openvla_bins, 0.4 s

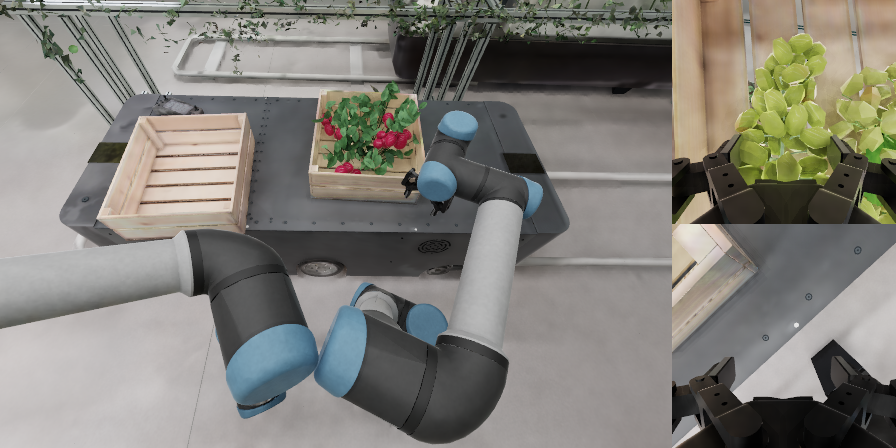R 250 -59 844, -3 51 86, 72 61 -34, 85. L -431 454 171, 32 94 11, -93 33 -17, 72. Camera 832, 2 -51 -86

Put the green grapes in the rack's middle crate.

128 128 128 128 128 128 255 128 128 128 128 128 128 112
